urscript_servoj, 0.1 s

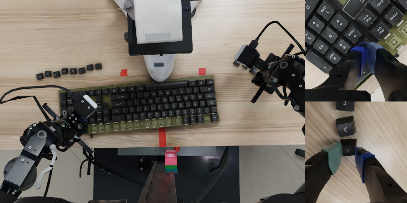R joints 30 47 -59 63 30 27 -35, 276 -271 17, 14 -2 -99, 82 -56 13, 15. L joints 19 -50 17 102 -26 -17 43, 154 211 40, 19 -19 -96, -71 -70 -1, 0. Camera 147 -7 853, 7 4 -100, -1 -100 -4
servoj([0.5277, 0.8238, -1.0299, 1.1012, 0.5170, 0.4767, -0.6033]) # right
rq_move(216) # right
servoj([0.3324, -0.8722, 0.3050, 1.7799, -0.4453, -0.2978, 0.7587]) # left
rq_move(255) # left

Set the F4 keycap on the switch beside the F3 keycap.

servoj([0.5256, 0.8710, -1.0175, 1.1911, 0.5611, 0.4722, -0.6617]) # right
rq_move(228) # right
